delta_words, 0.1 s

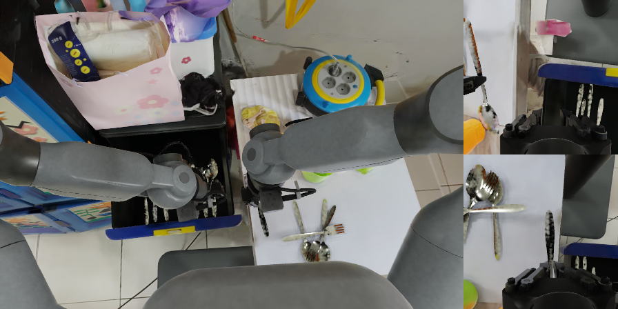R 69 913 213, 1 100 -5, -98 0 -19, 10. L -38 959 248, 31 94 13, -93 33 -17, 30. Camera 976, 0 93 36, 100 0 0

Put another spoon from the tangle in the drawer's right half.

R right 0 tipaway 0 close 10 L right 29 up 41 near 34 tipright 2 open 1
